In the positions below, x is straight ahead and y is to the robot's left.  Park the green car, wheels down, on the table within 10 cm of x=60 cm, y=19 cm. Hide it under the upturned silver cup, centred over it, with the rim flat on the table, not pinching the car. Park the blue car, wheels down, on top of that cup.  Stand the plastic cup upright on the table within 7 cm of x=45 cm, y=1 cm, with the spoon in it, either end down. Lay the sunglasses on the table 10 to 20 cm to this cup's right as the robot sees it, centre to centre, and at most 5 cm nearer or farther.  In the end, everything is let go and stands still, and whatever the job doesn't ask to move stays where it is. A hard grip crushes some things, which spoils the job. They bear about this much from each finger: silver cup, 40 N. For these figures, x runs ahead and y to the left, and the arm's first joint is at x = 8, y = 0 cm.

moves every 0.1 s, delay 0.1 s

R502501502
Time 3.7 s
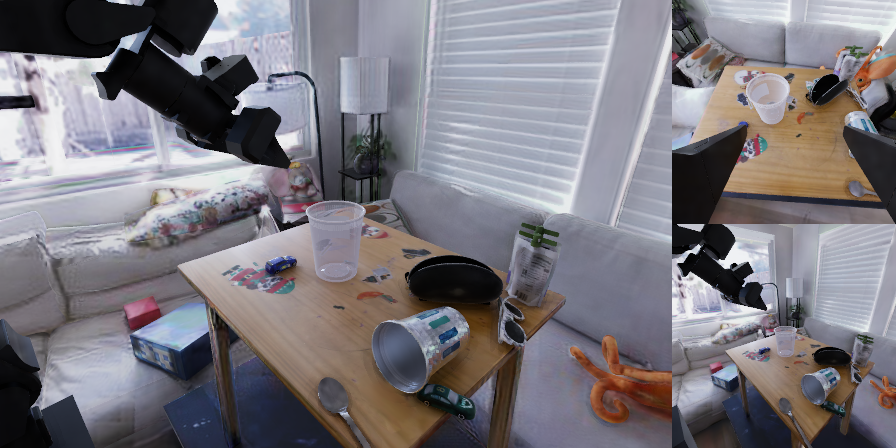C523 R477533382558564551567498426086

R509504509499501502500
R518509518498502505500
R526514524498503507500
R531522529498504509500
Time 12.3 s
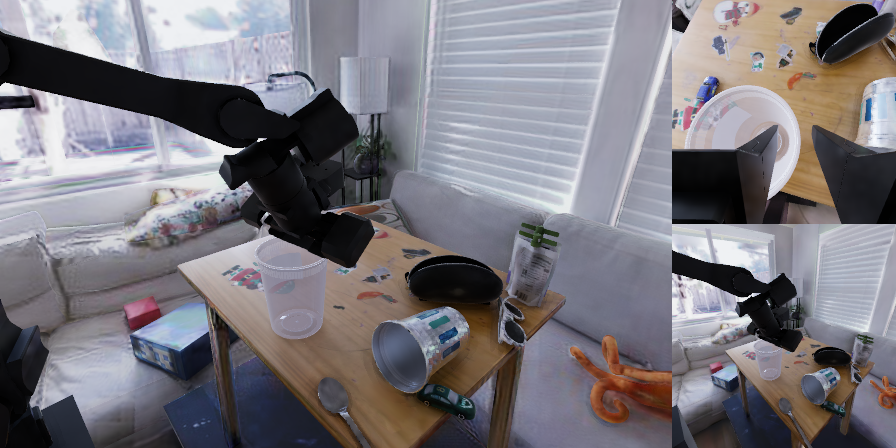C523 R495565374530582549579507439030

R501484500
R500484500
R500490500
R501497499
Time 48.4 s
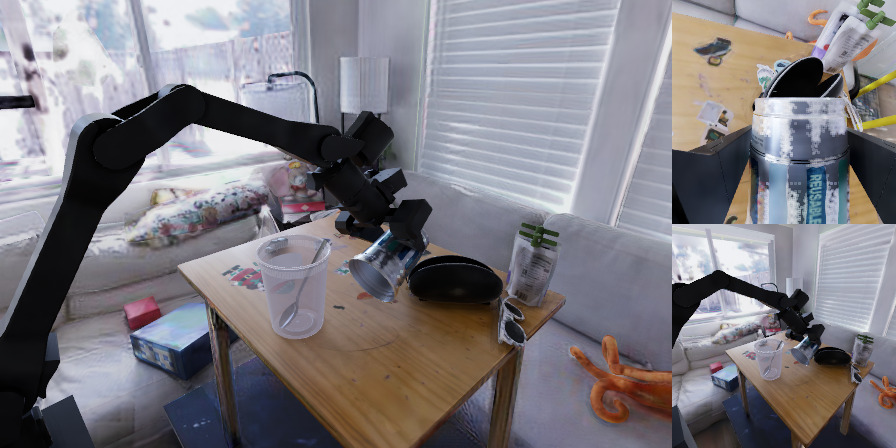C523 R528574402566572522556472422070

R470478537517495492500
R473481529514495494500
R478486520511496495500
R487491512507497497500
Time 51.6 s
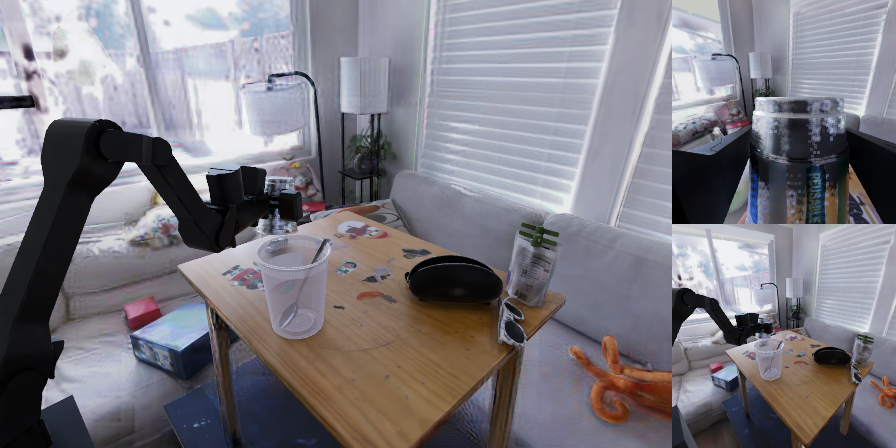C523 R467567458540498592592500460070

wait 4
R499505501
R497511502501500499500
R498514501
R499515500
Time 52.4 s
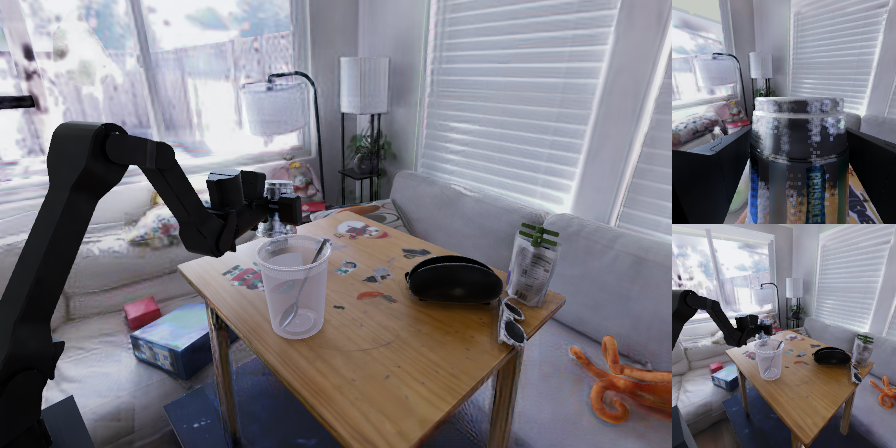C523 R467570459539496592592500461070

R500513499
R500512499
R501510500
R501508500
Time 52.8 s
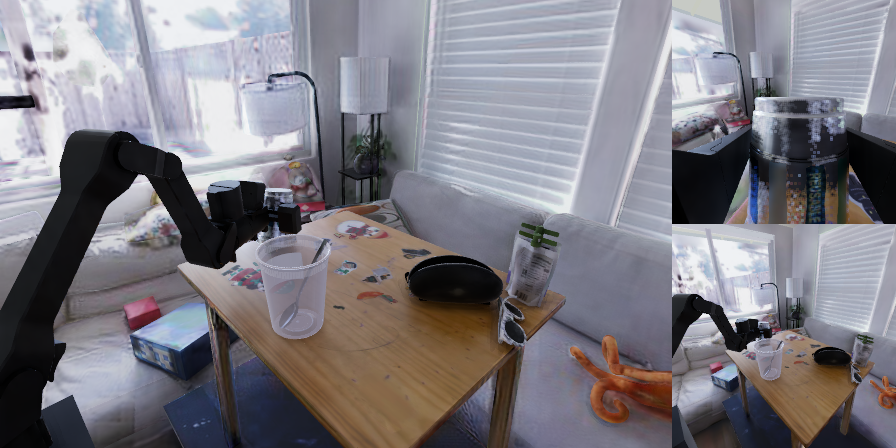C523 R467575459539497592592500461070

R499506499
R499505497
R499505495
R498504494
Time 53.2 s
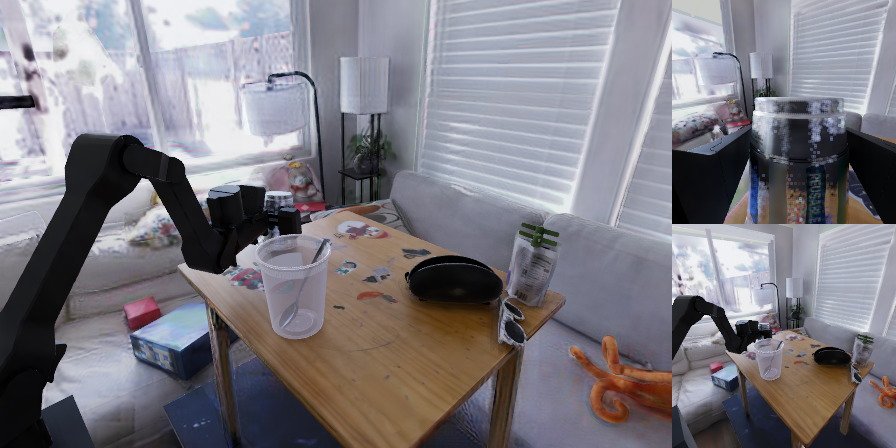C523 R466576458539495592592500461070

R497505493
R497505493
R498506493
R497506494
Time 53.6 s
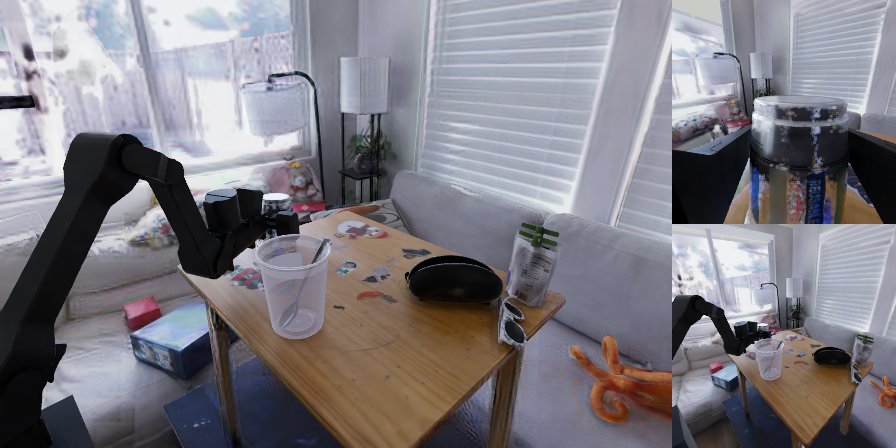C523 R466577455540495592592500460070

R498504496
R499503499
R500502500500499501516
R500502500499499501516
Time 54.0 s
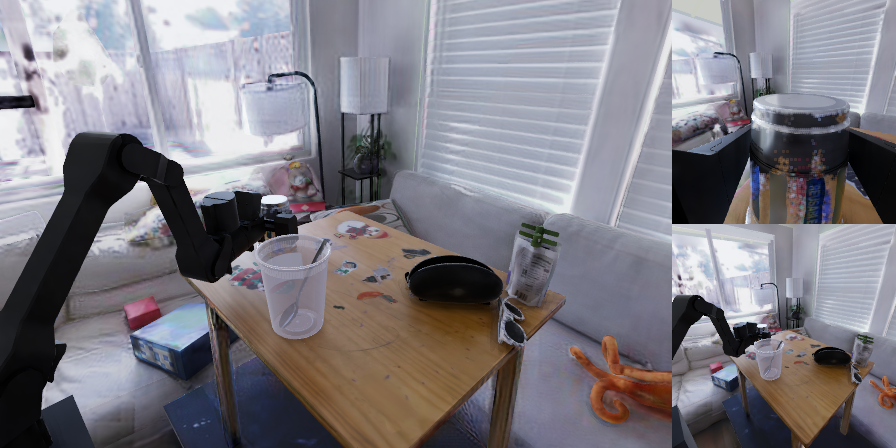C523 R465578454540496592592500460077

R500502500499500500509
hold
hold
hold
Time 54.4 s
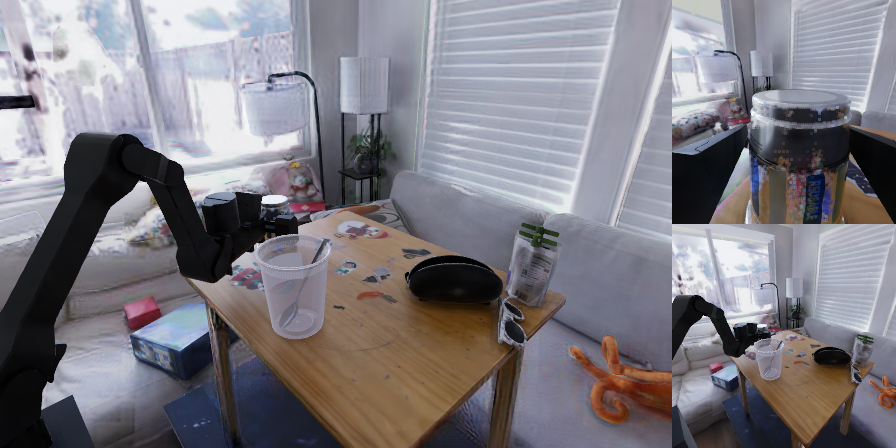C523 R465579454539496592592500461085

hold
R499495496
R497492492
R496490491
R496489491
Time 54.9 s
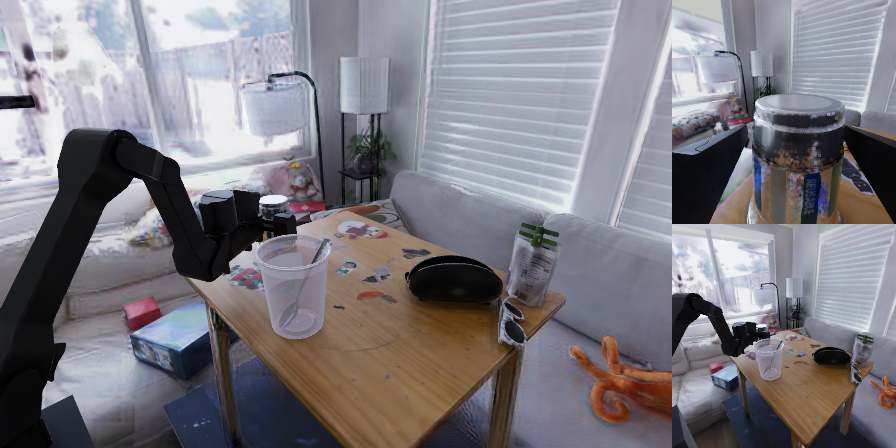C523 R464576452539497592592500461085

R496489491
R496489491
R496490490
R496489490
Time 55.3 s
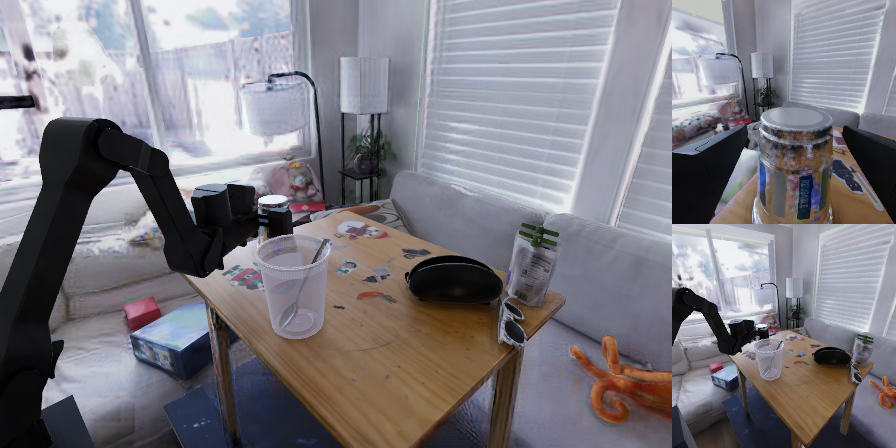C523 R463572448539497592592500461085

R495489491500500500495
R496489491500500500495
R497494495500500500495
R499498498500500500495
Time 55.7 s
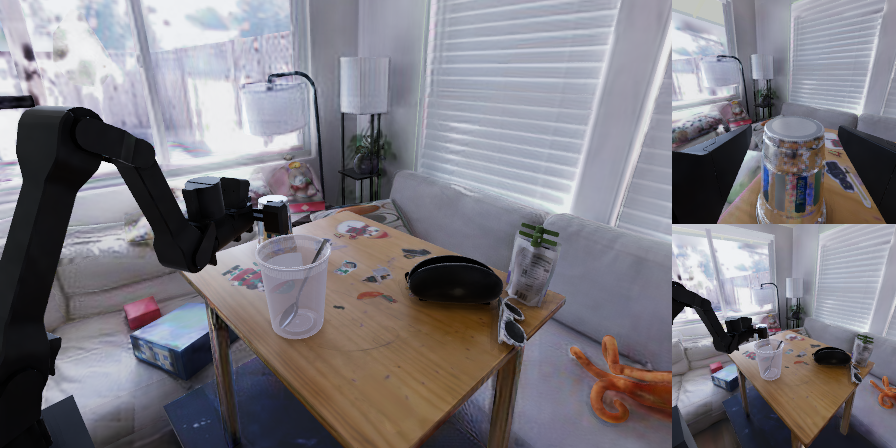C523 R461568445539496592592500461080

R500500500500500500495
R500500500500500500495
R499500500500500500495
R500500500500500500495
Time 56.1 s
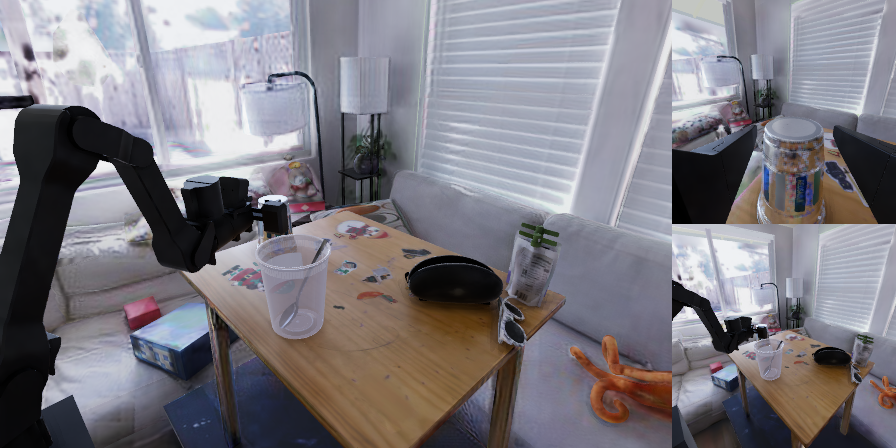C523 R461568445539497592592500461063

R500499500500500500495
R500499500500500500495
R500500500500500500495
R500501500500500500495
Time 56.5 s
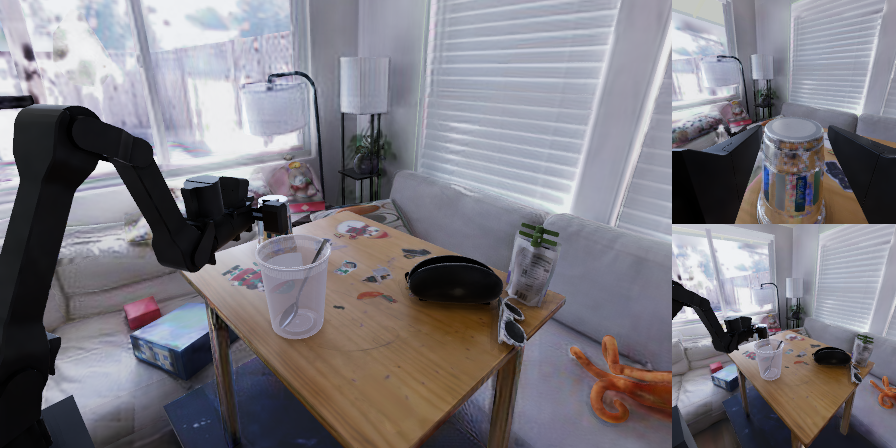C523 R461568445539497592592500461055

hold
hold
R500499500500500500495
hold
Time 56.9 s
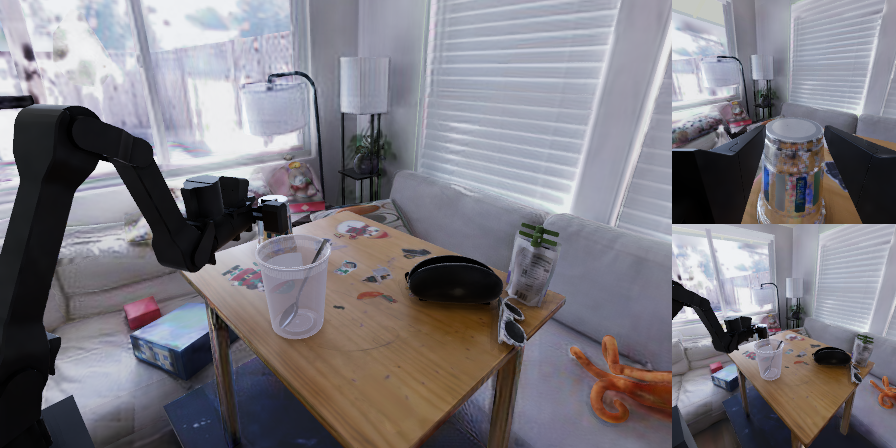C523 R461568445539496592592500461052

hold
hold
hold
R500502499499500501500
R502504498496502503500
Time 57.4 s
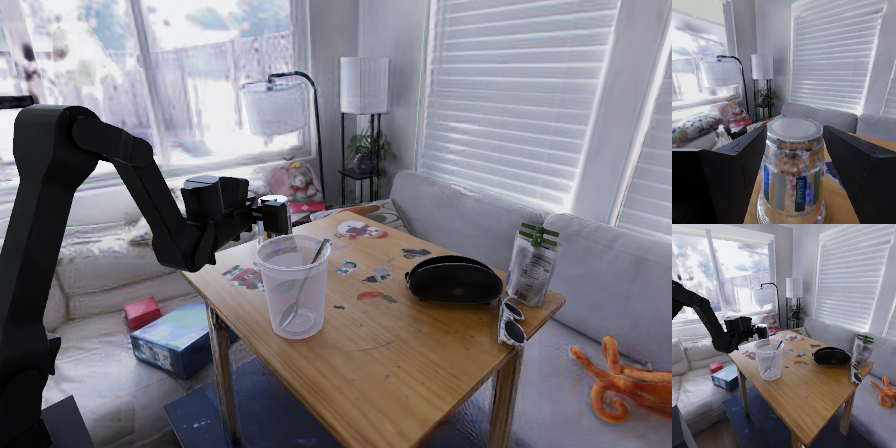C523 R461568445539497592592500461050

R503508496492504506500
R503511493489505508500
R501514489487505509500
R501515485486506509500
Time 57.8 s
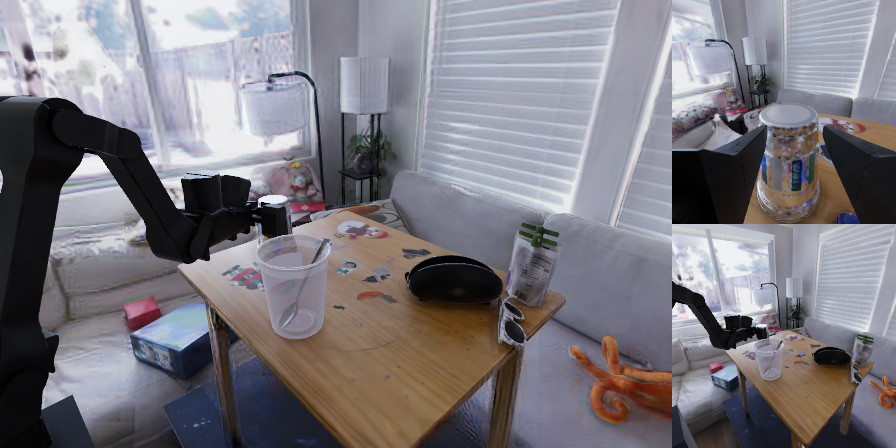C523 R462573442544514589589502455050

R500515482486506509500
R499513482487506508500
R499510484490505506500
R499506490494503503500
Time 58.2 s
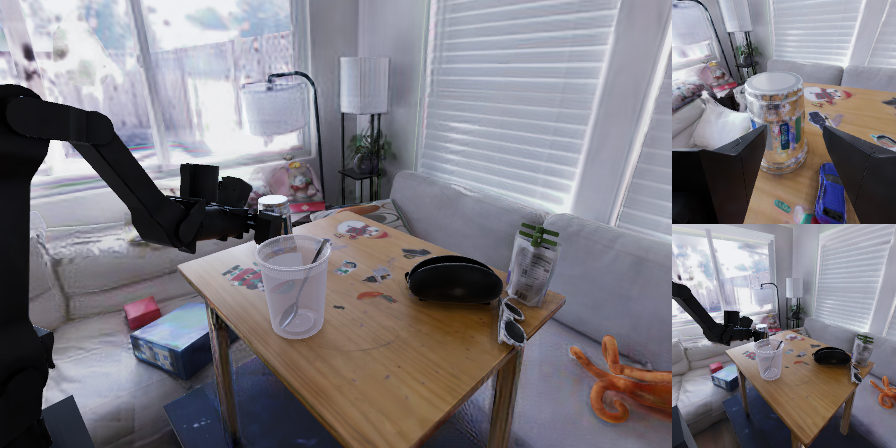C523 R462578435548534581585503447050

R499502496
hold
hold
hold
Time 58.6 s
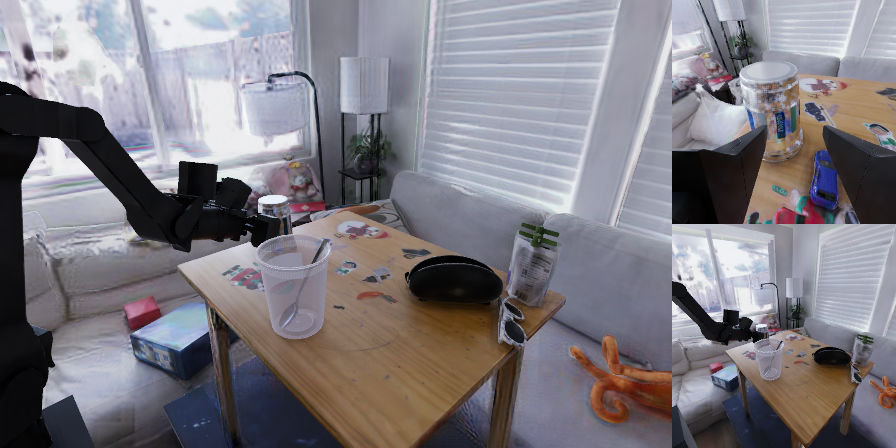C523 R462579434549536580585503447050

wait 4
R501502500499501501500
R504508499496503504500
R506514498492506508500
R508519495489510510500
R509522491486512511500
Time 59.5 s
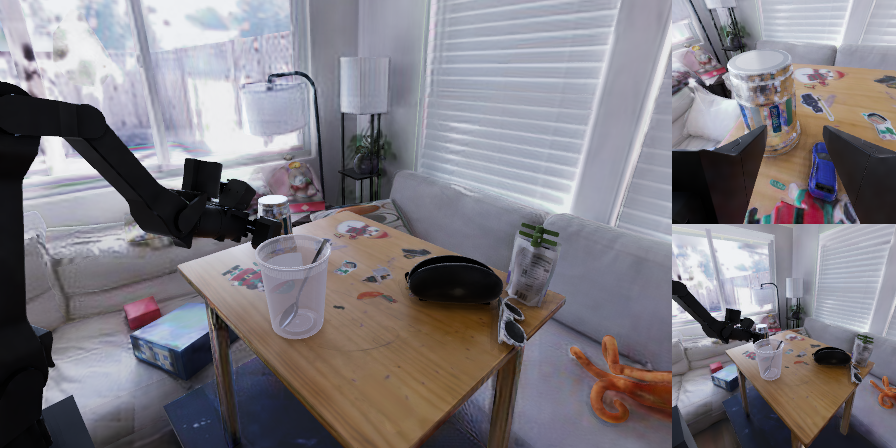C523 R464584433551547572580505440050

R508521488486513510500
R506517486486513509500
R505514485487512508500
R504509487490509506500
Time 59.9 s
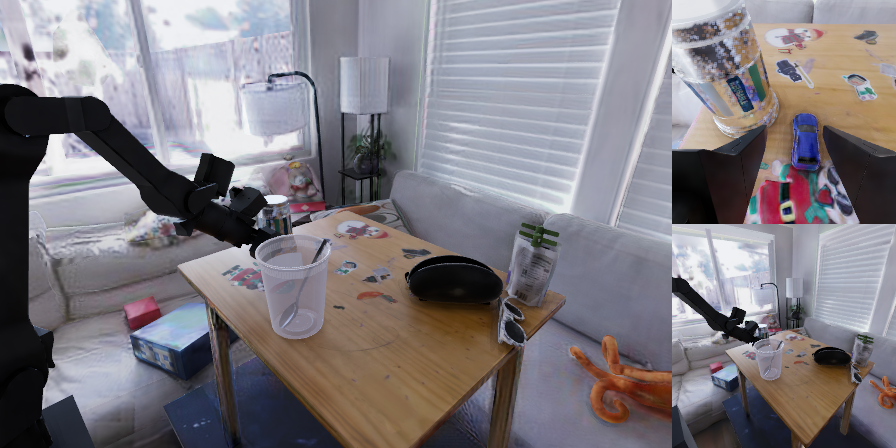C523 R467591427555566551567501426050

R502506491494506503500
R501503496497502501500
hold
hold
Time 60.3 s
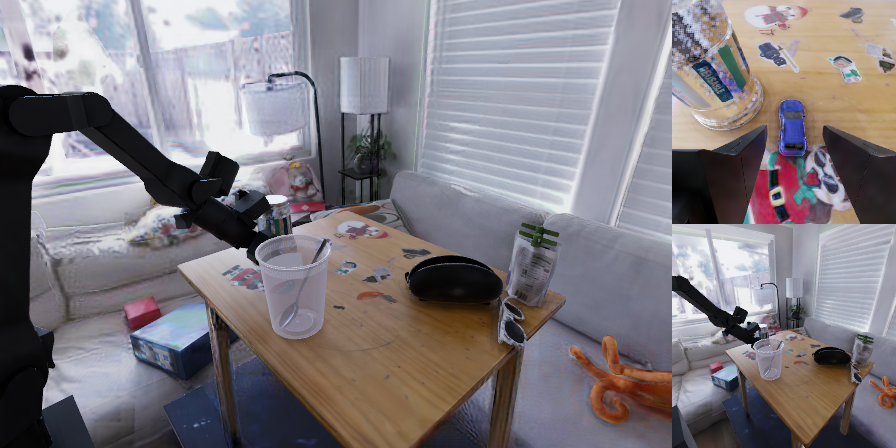C523 R468592425556570544563498423050

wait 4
R502504502
R504509504
R506512505
R505511505500499501500
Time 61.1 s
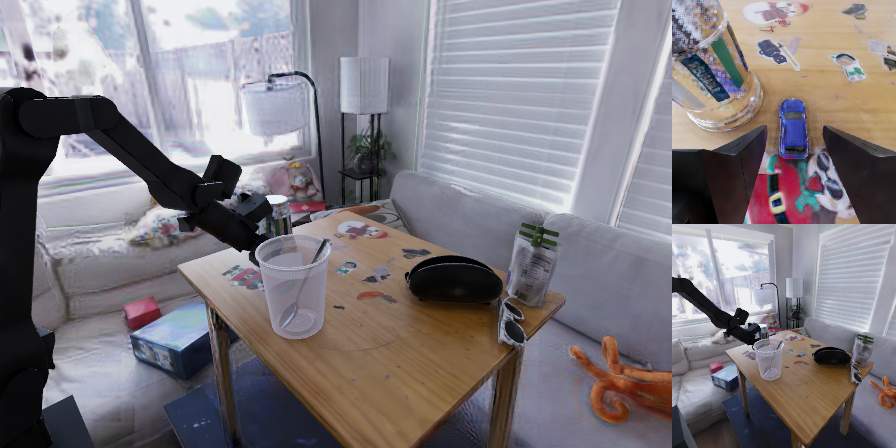C523 R469596426556570544563499423050

R505511504
R504510505
R503506503
R502505502
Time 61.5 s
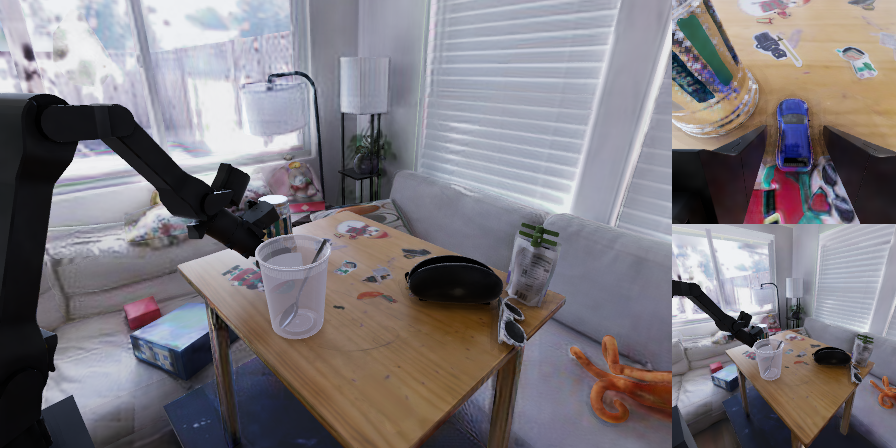C523 R471599428555571544564499423050

R502505502
R501504502500499500495
R501501500500500500495
R499500500500500500490
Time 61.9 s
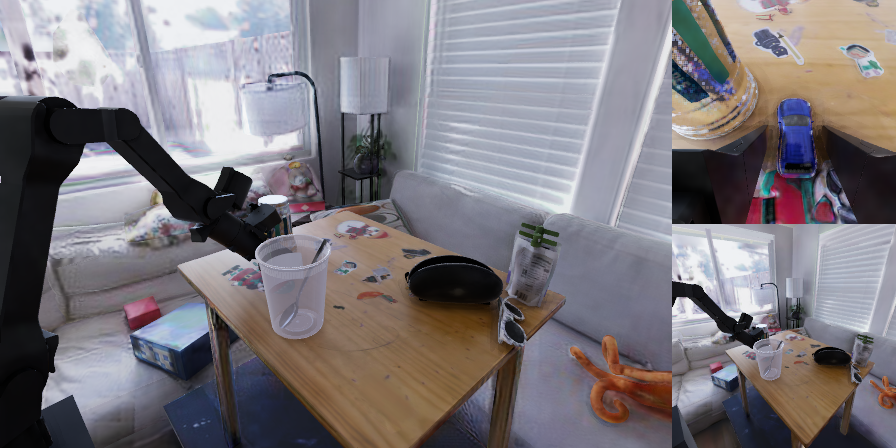C523 R471601428554571545564499423041

R499500500500500500490
R499500500500500500495
R500500500500500500490
R500500500499500500490
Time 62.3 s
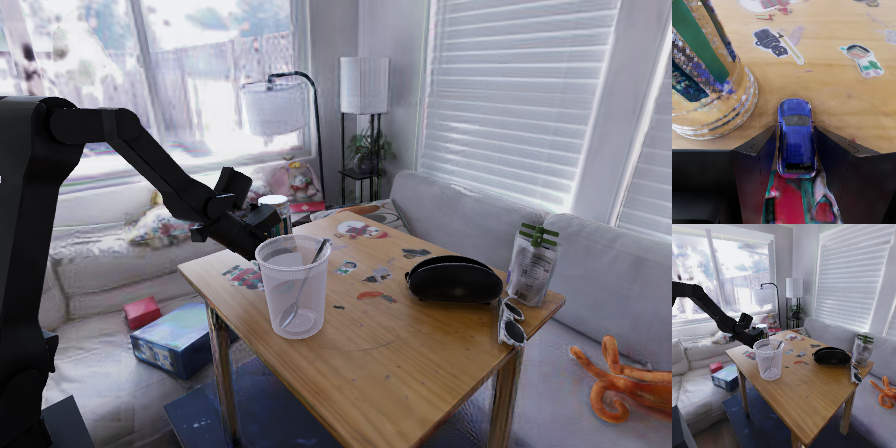C523 R471601428555571544564499423028

R500500500500500500490
R500500500500500500490
R500500500500500500495
R500500500500500500490
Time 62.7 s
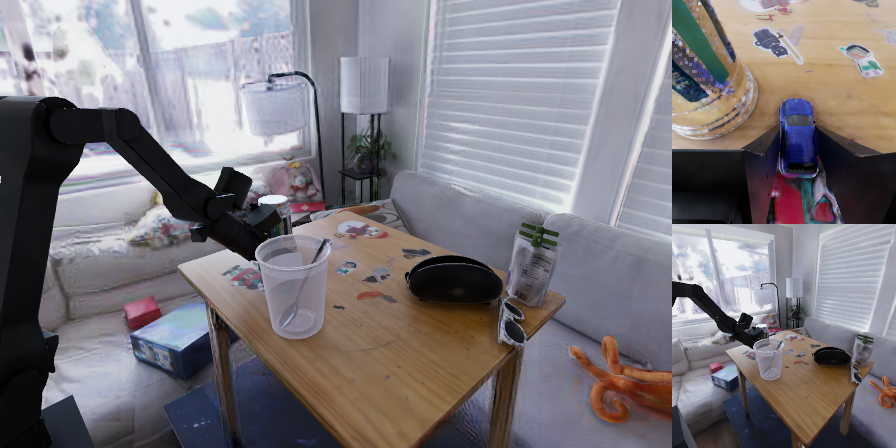C523 R471601428555571544564499423026

R500500500500500500495
R500500500500500500495
R500494500500500500495
R500490500500500500505
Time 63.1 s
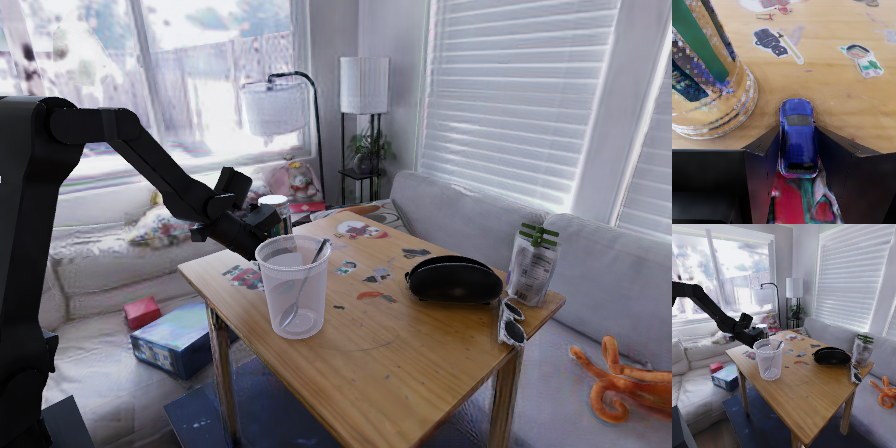C523 R471600428554571544564499423026

R500485501
R501484500
R501484500
R501485500
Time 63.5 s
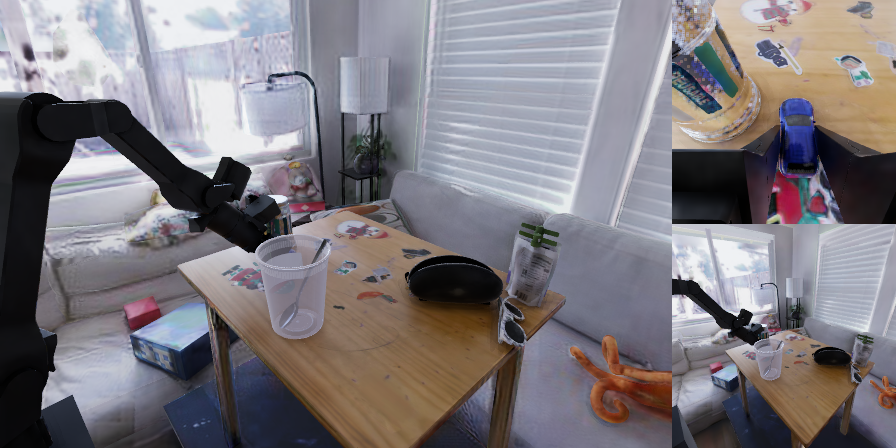C523 R471595428554571544564499423026

R500490501
R500496500
hold
hold
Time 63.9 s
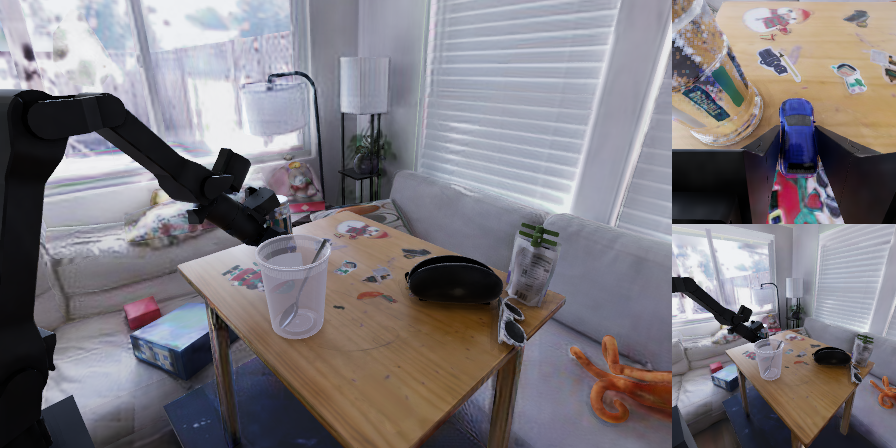C523 R471592428555571544564499423026

R501484506501499499500
R502448518505496497500
R501417524508495496500
R499425518507495496500
R499464507503498498500
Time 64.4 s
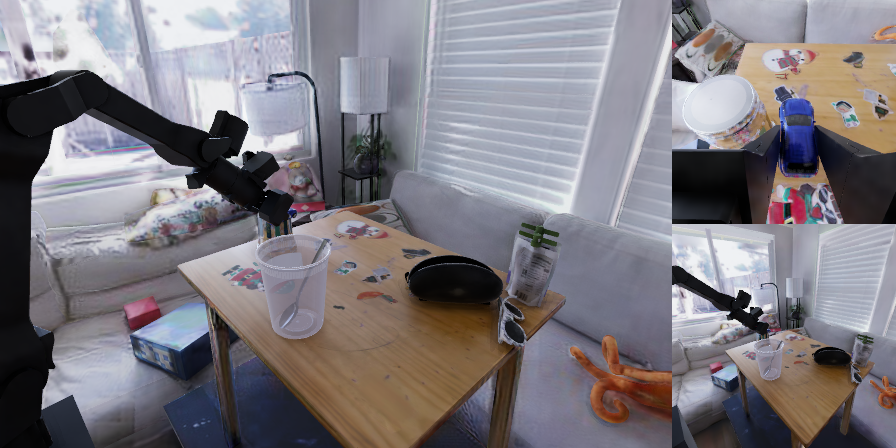C523 R472567436555565553568502427026

R500495501
hold
hold
hold
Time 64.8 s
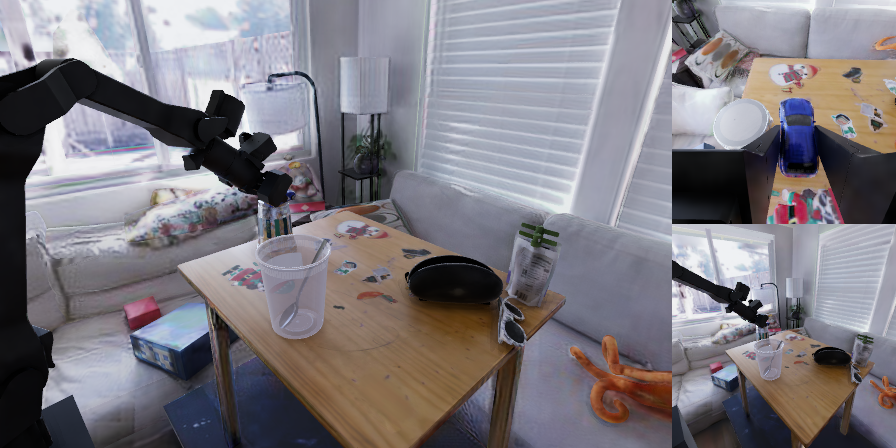C523 R472566436555565553569502427026

hold
R498499505499497500500
R494497518497490501500
R488494533495482502500
R484493539494478502500
R484494535495480501500
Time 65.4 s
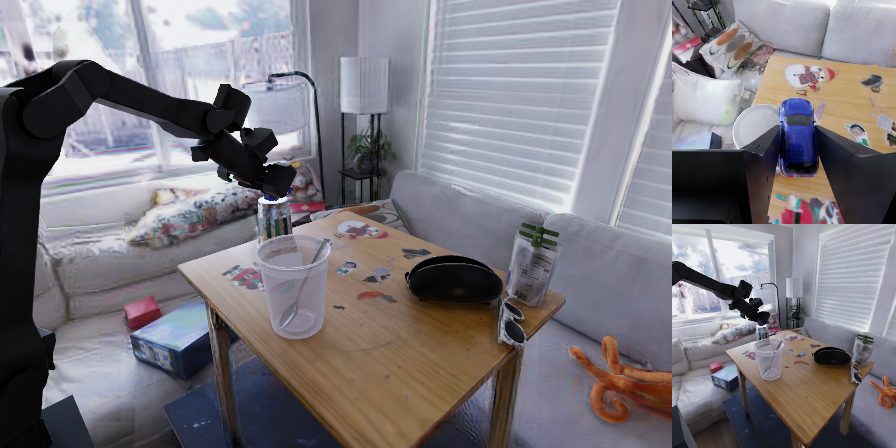C523 R468564447542569559582500442026

R488495524497486500500
R495498510499494500500
R499499502
hold
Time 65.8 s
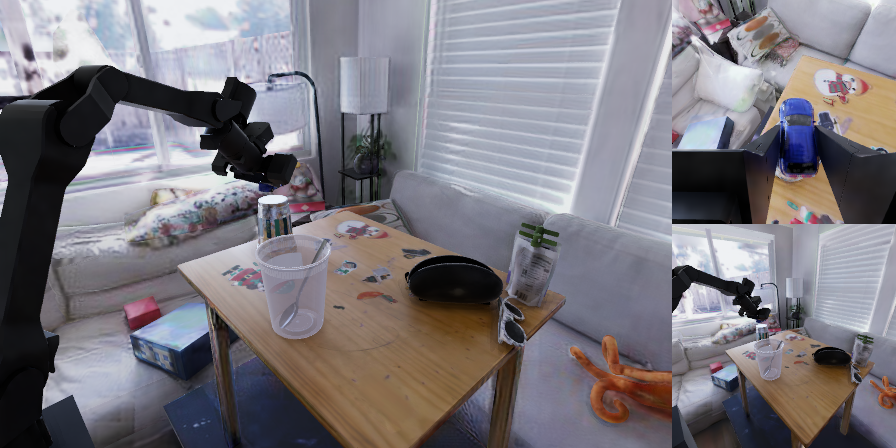C523 R464564453534571562588499453026

hold
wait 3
R500505499
R499509499
R498511499
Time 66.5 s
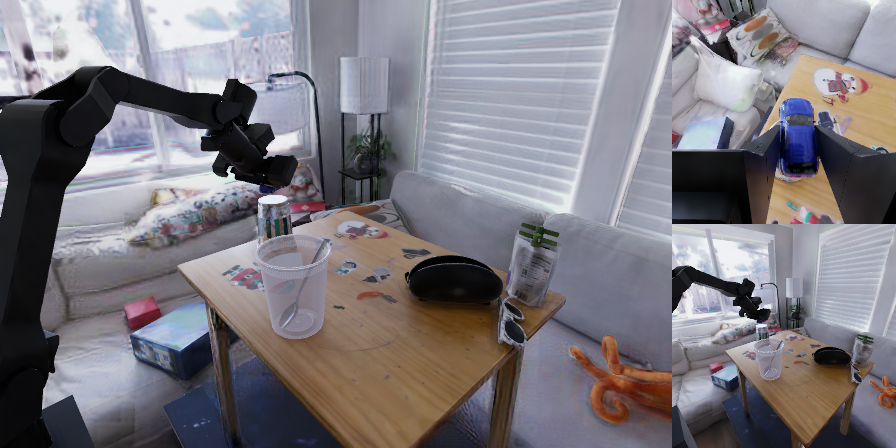C523 R464566453534571562588499453026

R498510499
R499508499
R500504499
R500503500
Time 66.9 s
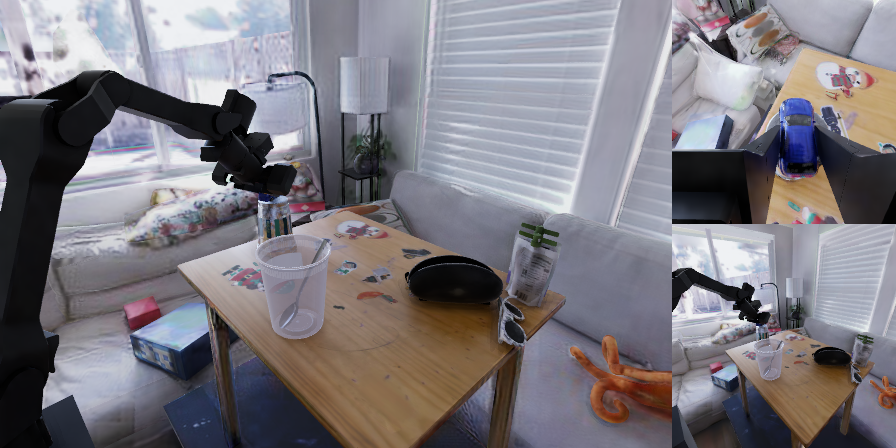C523 R464569452534571562588499453026

R500503500
hold
hold
R500499500500500500525
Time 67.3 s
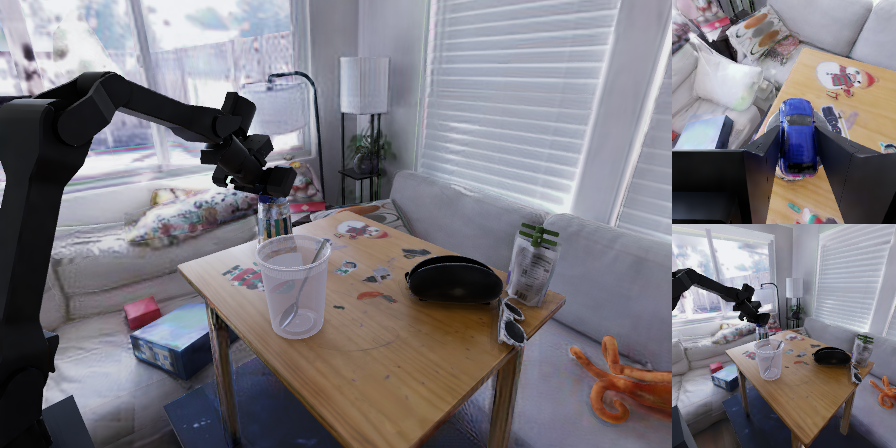C523 R464570452534571562588499453026

R500500500500500500525
R500500500500500500516
hold
hold
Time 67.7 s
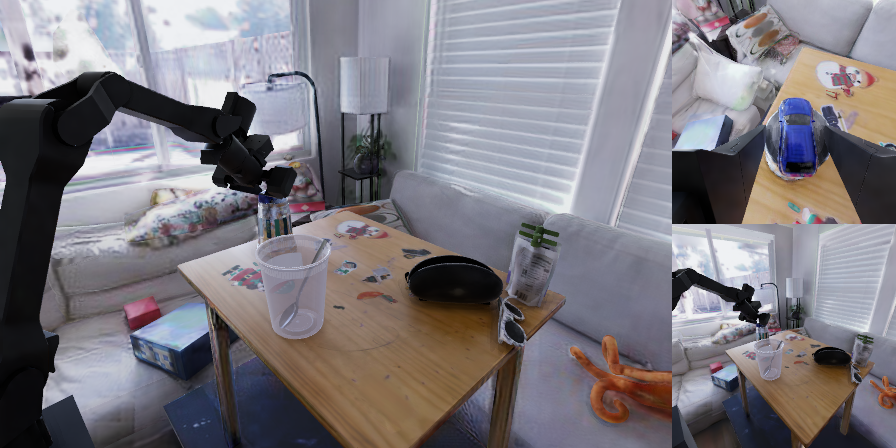C523 R464570452534571562588499453050

hold
hold
hold
R500495499500500500516
R499490497500500500516
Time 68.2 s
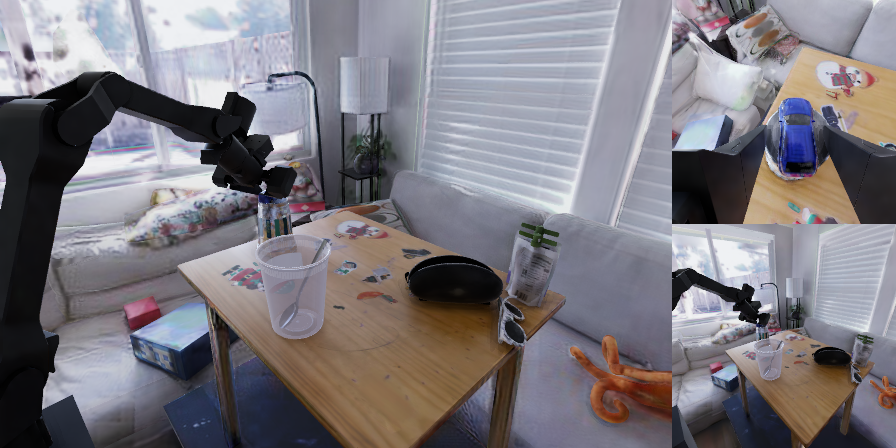C523 R464570452534571562588499453059

R499487496500500500507
R498488497
R499487497
R498488496
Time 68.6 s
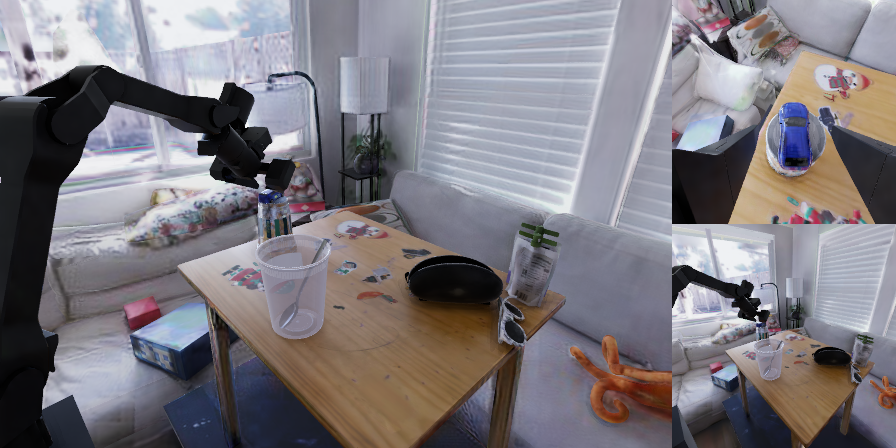C523 R463565451534571562588499453065

R499487497
R499488497
R499492498
R500498499
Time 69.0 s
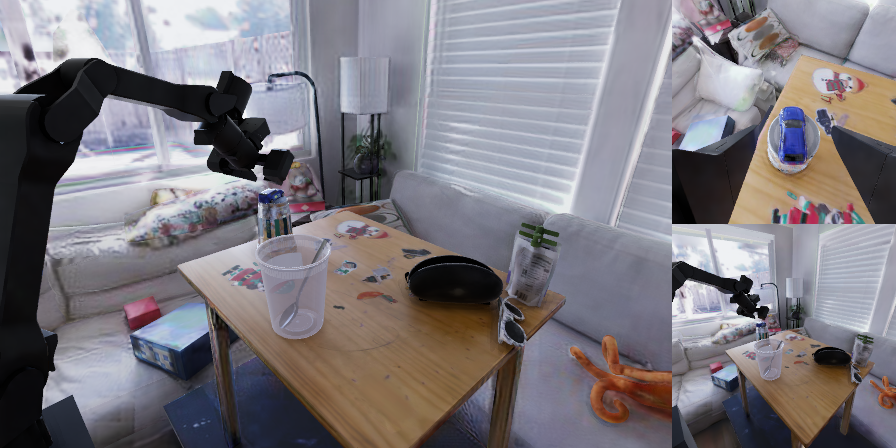C523 R463560450534571562588499453065

hold
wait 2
R509501495500501502500
R531499484502503506500
R558499468504506512500
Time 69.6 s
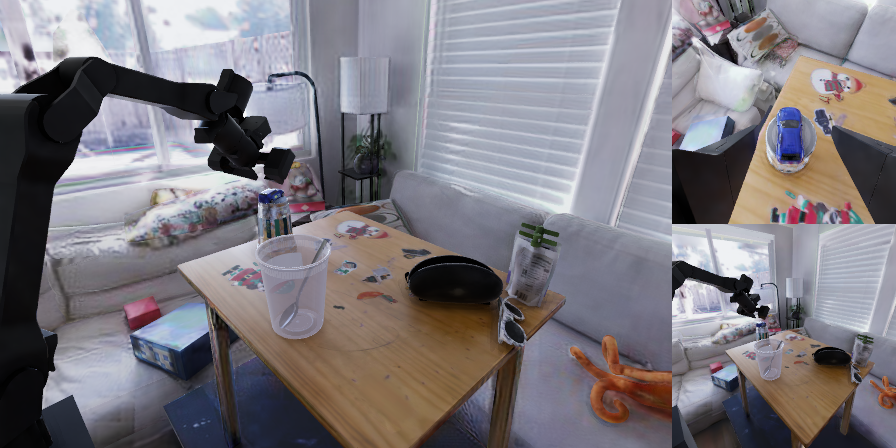C523 R467561448533572562587502451065

R573497453507508515500
R571493446509508515500
R558492449509507513500
R536494464506504508500
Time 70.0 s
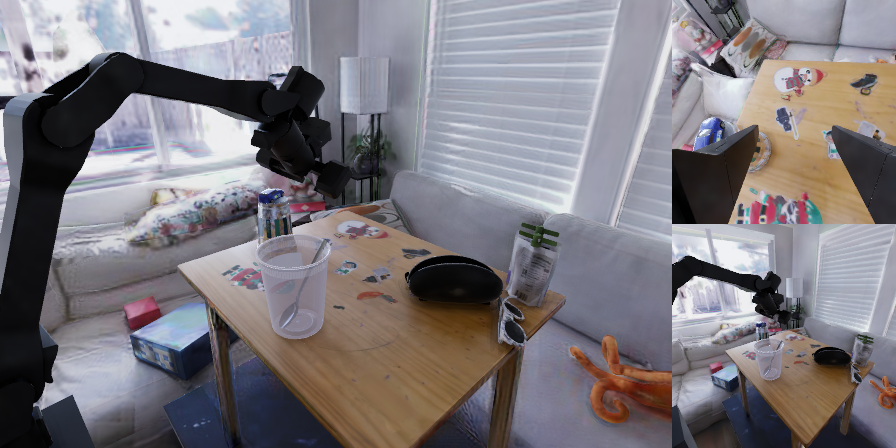C523 R496558427526570566578525442065

R513497485502501503500
R502498498
hold
hold
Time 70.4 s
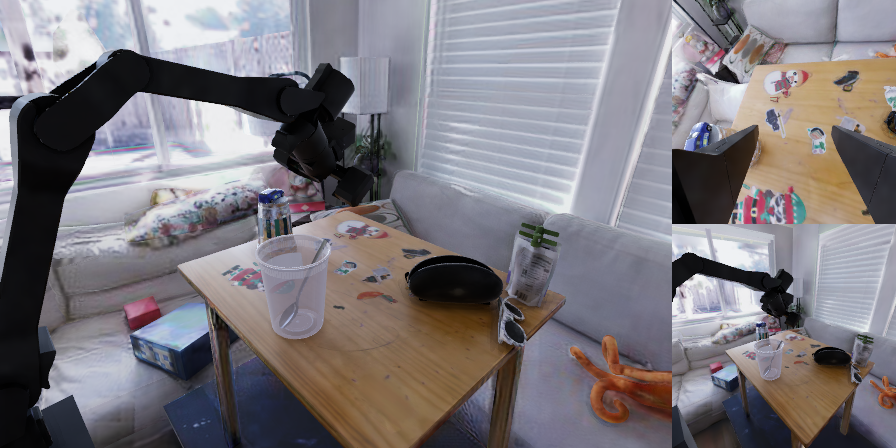C523 R499557424525570567577529442065

hold
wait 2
R511504496500501499500
R540514484498503496500
R579525464496505492500
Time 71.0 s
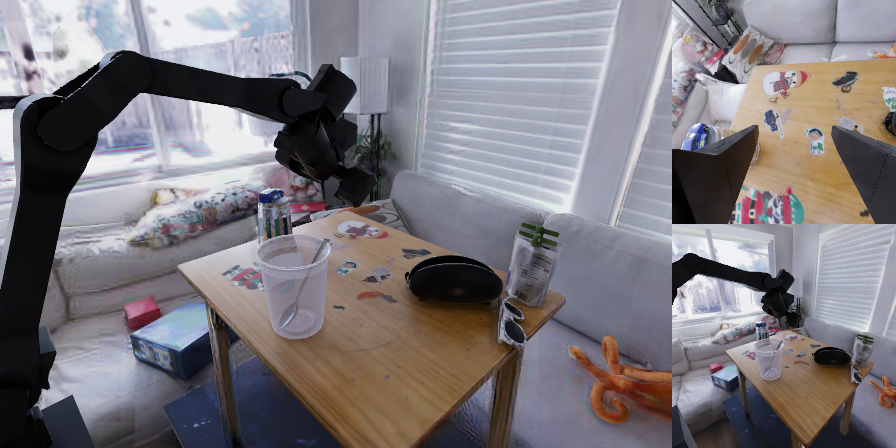C523 R504559422527570566576527441065

R606537441494507489500
R615546419493508488500
R608552402492508488500
R591552397492507490500
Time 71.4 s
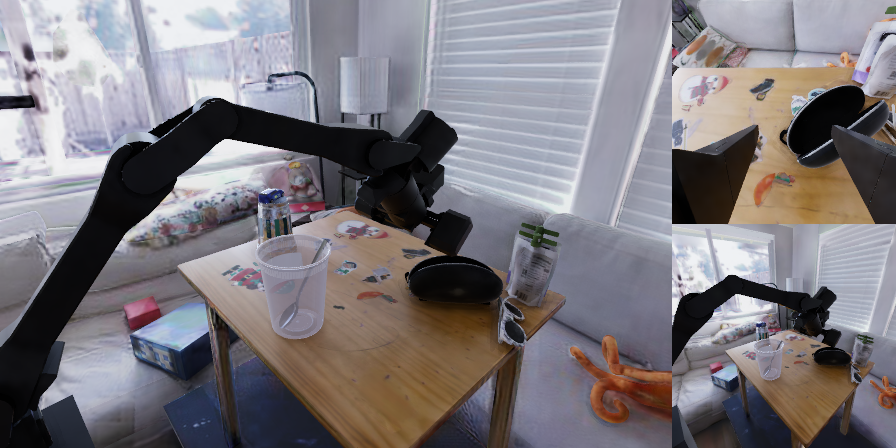C523 R548578392544570556572510432065

R566544408493506492500
R538528440496503495500
R514511476
R503500498
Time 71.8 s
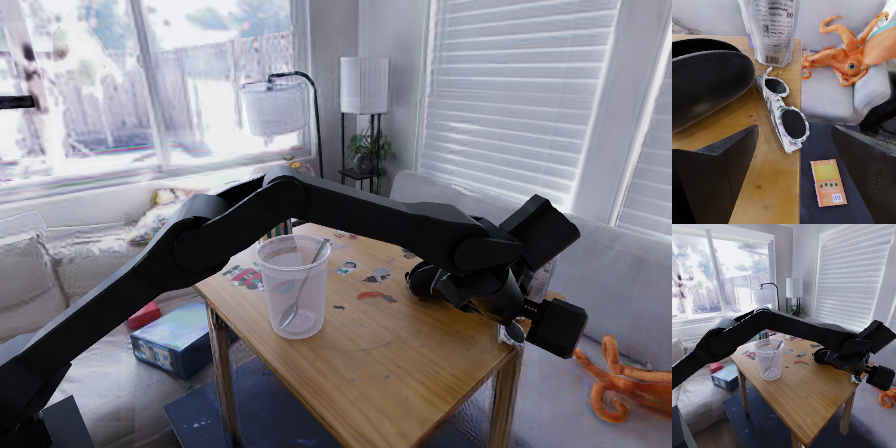C523 R566591365552570549569500428065

R500498502
hold
hold
hold
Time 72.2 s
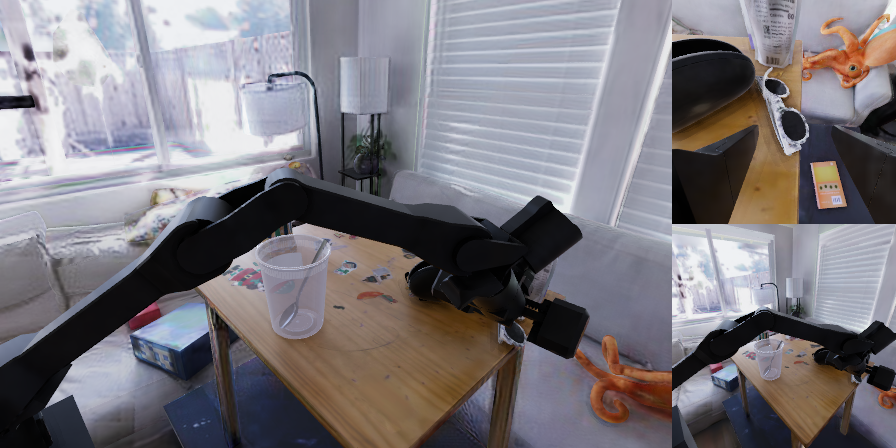C523 R566591366552570550570500428065

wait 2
R502504502
R503508505500501500500
R503507503
R503506503
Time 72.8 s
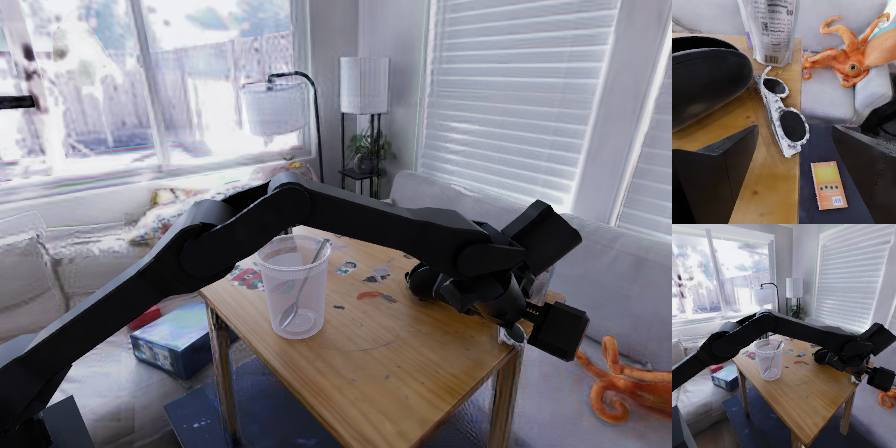C523 R566593367552570549569500428065

R503507503
R503508503500501499500
R503505502
R502506502
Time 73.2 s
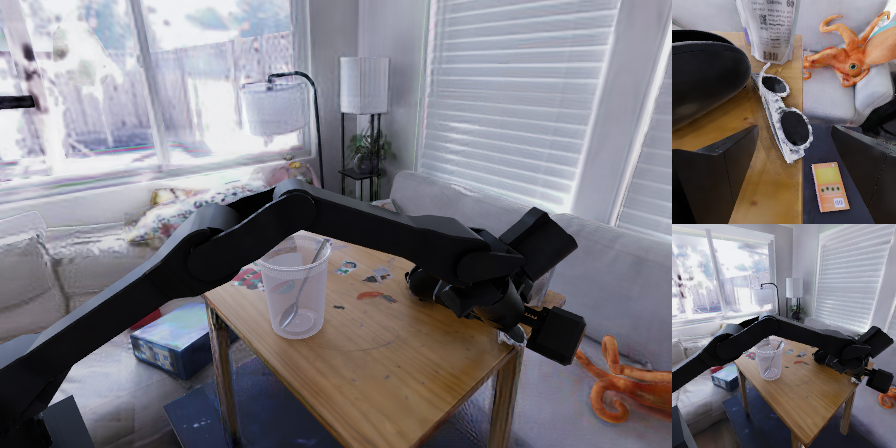C523 R567595368553569549568500427065

R503504501
R502505502
R502505502
R503504502
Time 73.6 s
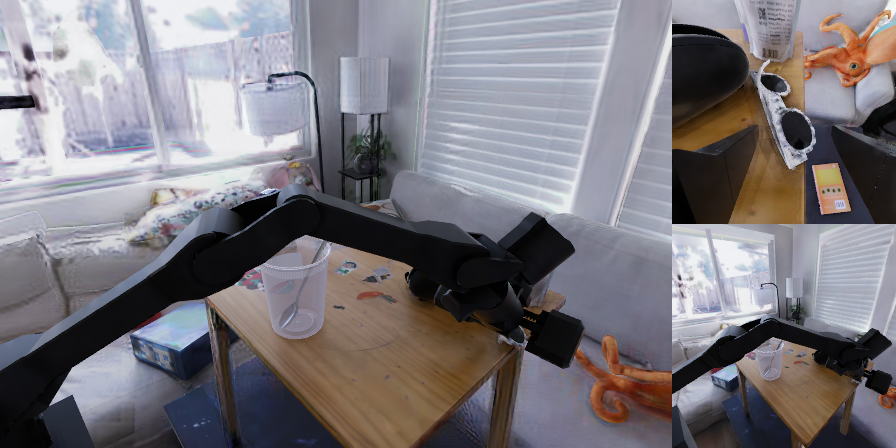C523 R568597369553570549568500427065

R503503501
R502504502
R502504502
R502505502
